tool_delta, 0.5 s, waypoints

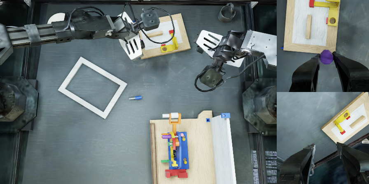R 213 710 282, -22 94 26, -87 -30 38, 38. L 6 767 334, 44 88 16, 35 0 -94, 22. Camera 857, 0 98 20, 100 0 0

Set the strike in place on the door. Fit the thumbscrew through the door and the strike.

R507485504496509408501 L564522559501477501494
